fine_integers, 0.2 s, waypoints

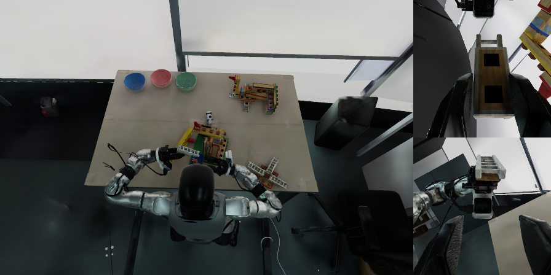R 202 -16 209, 13 95 27, 89 0 -45, 51. L 224 84 254, 10 -99 13, 88 3 -48, 31. Camera -180 -18 1139, 48 0 -88, 4 -100 2
20169,-1589,20865,-12188,-6222,-10401,5136,22399,8439,25387,7697,14701,-15710,3111

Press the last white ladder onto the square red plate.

19770,-598,20888,-12131,-6201,-10192,5338,21640,7973,23507,8409,15191,-15454,0
